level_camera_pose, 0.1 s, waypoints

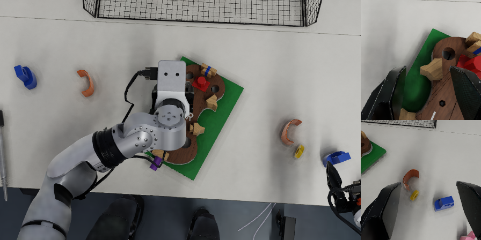R 287 653 75, -11 50 86, 99 0 13, 59. L -12 743 249, 4 71 71, 100 -1 -5, 44. Camera 823, 0 97 23, 100 0 0
R572663269489550586599500513059 L497686312504571571600499495044

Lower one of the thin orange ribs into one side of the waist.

R572663269488549586599500514060 L482681313499573568600495506022
